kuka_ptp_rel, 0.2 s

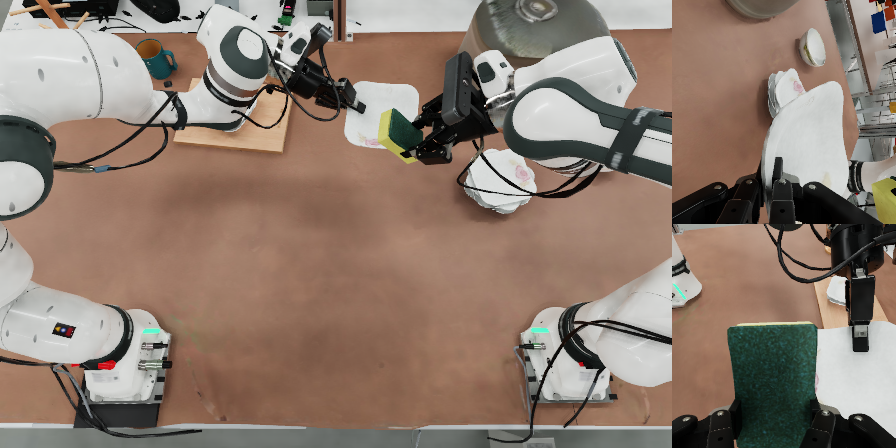R joints 41 -28 2 -148 53 146 -76, 335 -125 367, 11 69 -71, 99 -17 0, 54. L joints -15 21 -29 -108 -64 139 32, 468 -36 293, -13 -82 -55, -35 -48 80, 9. Camera -92 7 1032, 36 1 -93, 0 -100 -1

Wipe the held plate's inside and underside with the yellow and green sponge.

R: PTP_REL {A1 1.38, A2 4.38, A3 0.05, A4 2.67, A5 1.70, A6 2.01, A7 -1.19}
R: GRIP(13.5)
L: GRIP(0.2)
